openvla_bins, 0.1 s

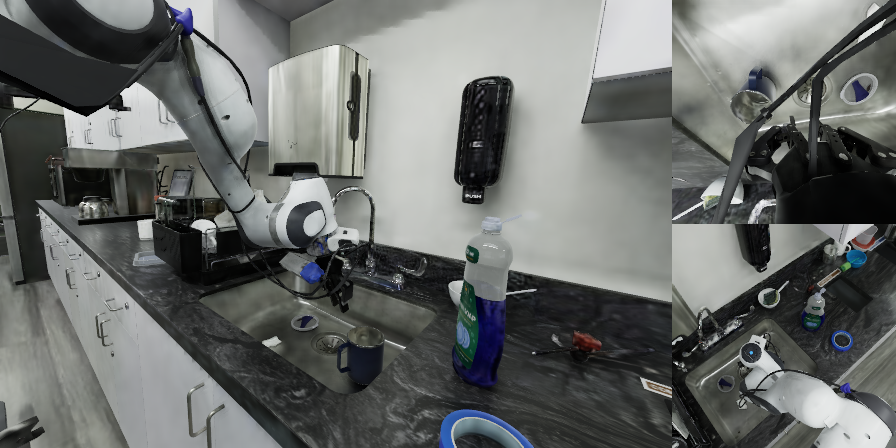R 10 214 728, 22 92 33, -59 -14 80, 37. Camera 471, 3 -99 -16

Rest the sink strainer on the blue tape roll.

125 144 135 128 128 129 105
